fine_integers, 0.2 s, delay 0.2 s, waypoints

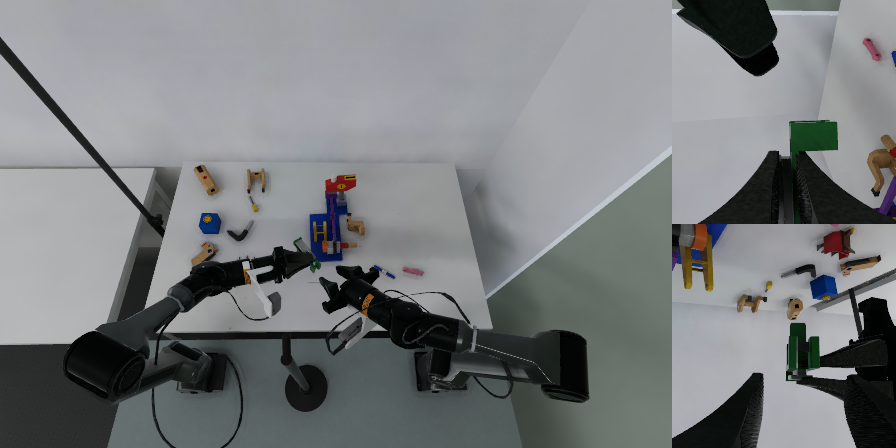R 165 -37 248, 61 61 -51, -63 76 16, 48. L 212 23 234, 31 -94 -16, -7 14 -99, 12. Camera -120 -36 980, 50 -1 -87, 0 -100 1
16470,-3706,24820,-6372,20620,5758,4775,21211,2286,23423,-3824,22214,-19072,1243

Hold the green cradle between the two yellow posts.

16466,-3853,24834,-6279,20723,5649,4824,21788,2001,23543,-4417,22086,-19544,0
